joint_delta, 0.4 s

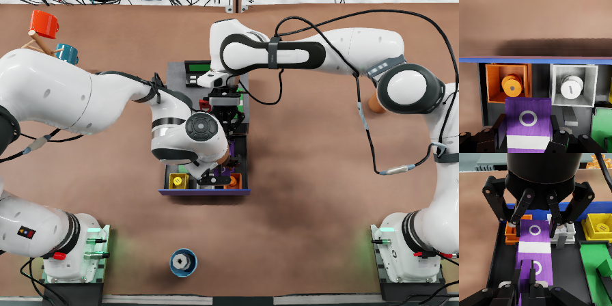R joints 16 69 58 -67 -16 91 -116, 302 43 122, -70 0 -72, 0 100 -1, 13. L joints -20 17 -43 -139 30 155 91, 209 55 92, 5 -9 -99, 0 100 -9, 54. Camera -99 22 1033, 36 1 -93, 0 -100 -1

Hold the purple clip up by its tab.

R497497503496500502504487 L474526526524538500467459
